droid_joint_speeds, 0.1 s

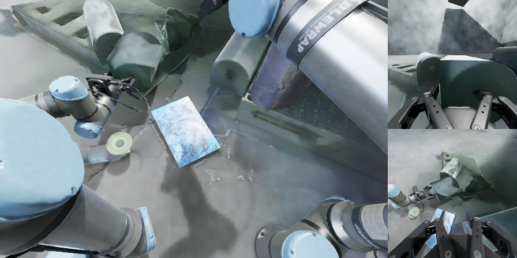R joints -60 -89 -85 -58 102 -14, 581 -51 489, 44 49 -75, 74 -67 0, 58. L joints -67 -100 -118 -151 -59 184, 651 281 210, 98 -16 -11, -16 -99 0, 87. Camera 72 2 745, 49 -3 -87, -2 -100 2

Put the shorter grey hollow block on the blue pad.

[0.00, 0.00, 0.00, 0.00, 0.00, 0.00, 0.34, 0.07, -0.03, 0.03, -0.02, 0.15, 0.03, 0.00]
